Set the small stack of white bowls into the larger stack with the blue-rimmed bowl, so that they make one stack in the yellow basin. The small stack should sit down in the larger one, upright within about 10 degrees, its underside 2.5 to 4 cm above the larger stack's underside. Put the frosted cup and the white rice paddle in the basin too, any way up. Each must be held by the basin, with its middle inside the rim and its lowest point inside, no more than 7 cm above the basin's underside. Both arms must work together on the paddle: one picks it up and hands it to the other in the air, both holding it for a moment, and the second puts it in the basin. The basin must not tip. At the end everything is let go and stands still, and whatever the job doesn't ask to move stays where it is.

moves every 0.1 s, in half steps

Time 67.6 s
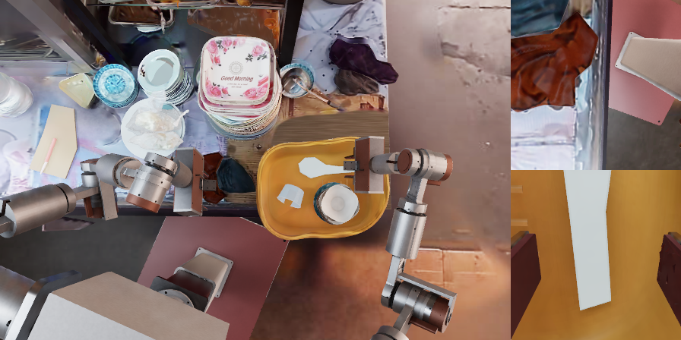C583 R574804289477597509503492600050e589752204 L468772268515598487500487401084e402756281

R500476502e491498509
R498476500
R500486500
R502496500
hold
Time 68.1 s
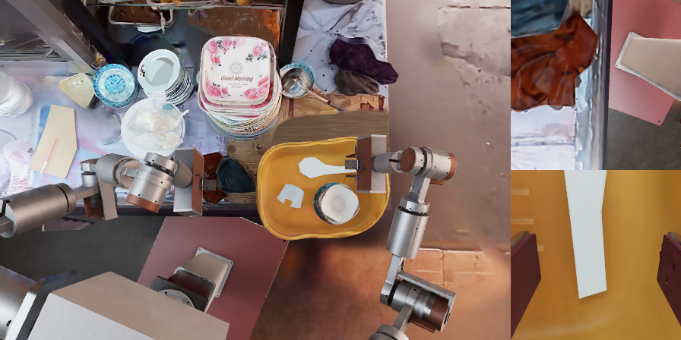C583 R574800289477597509502491600050e589751205 L468772268515598487500487401084e402756281

hold
R500488500500500500508
R500476500500500500508
R500478502
R502478500500500500510
R502474500500500500510
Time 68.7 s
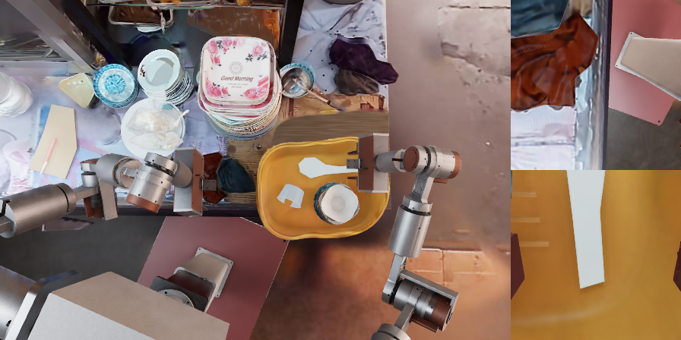C583 R574795289477597509502492600066e589750206 L468772268515598487500487401084e402756281

R502476500
R502476500500500500509
R502474500500500500509e491496511
R500476500e489498511
R498476500500500500509
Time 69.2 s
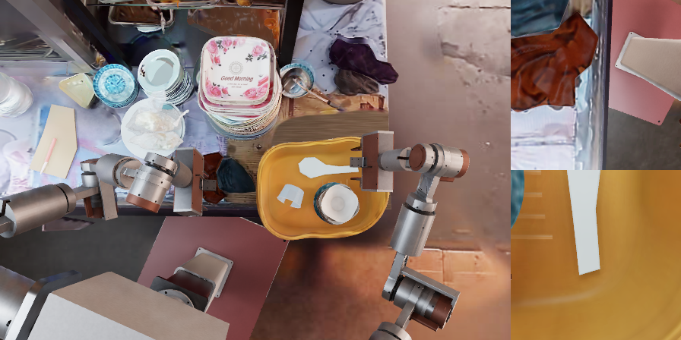C583 R575788289477597509502492600079e589748208 L468772268515598487500487401084e402756281

R500474500500500500509
R502476502
R502488500
R500496500
hold
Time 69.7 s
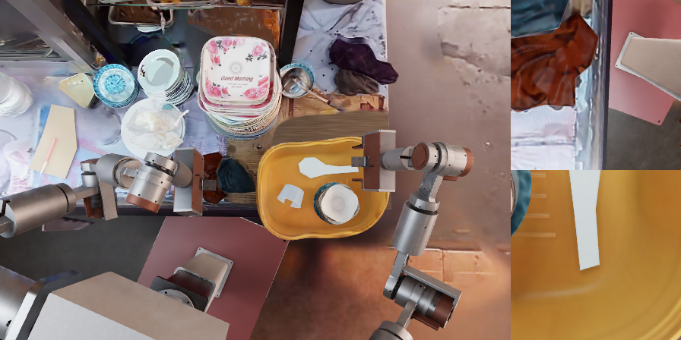C583 R575785289477597509502491600084e589747209 L468772268515598487500487401084e402756281

hold
hold
hold
hold
hold
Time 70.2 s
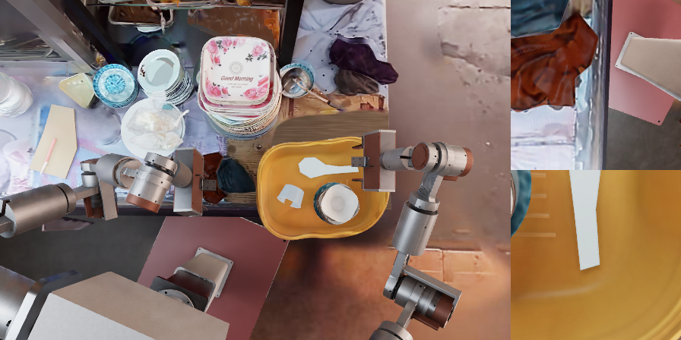C583 R575785289477597509502492600084e589747209 L468772268515598487500487401084e402756281

hold
hold
hold
hold
hold
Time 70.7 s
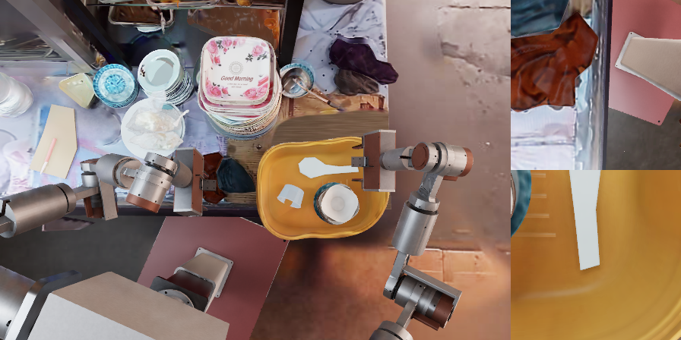C583 R575785289477597509502492600084e589747209 L468772268515598487500487401084e402756281

done
